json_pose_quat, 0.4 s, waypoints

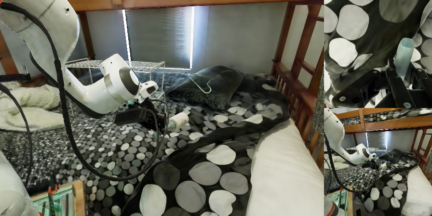R 452 210 404, 43 -15 -89, -56 73 -39, 21. Camera 235 -350 846, 33 81 -48, 92 -40 -5
{"arm": {"position": [0.452, 0.210, 0.404], "rotation": [0.183, -0.337, 0.912, -0.148], "gripper": 0.021}}

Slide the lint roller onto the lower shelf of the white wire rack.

{"arm": {"position": [0.332, 0.318, 0.441], "rotation": [0.196, -0.375, 0.903, -0.070], "gripper": 0.000}}
